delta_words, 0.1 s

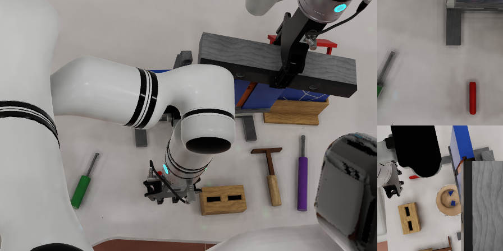R 240 592 366, 0 100 0, 8 0 100, 52. L 111 802 220, 0 100 0, 99 0 12, 18. Camera 860, 17 90 40, 98 -18 0

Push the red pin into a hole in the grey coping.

R left 23 up 2 away 5 ccw 3 close 42 L right 0 close 1
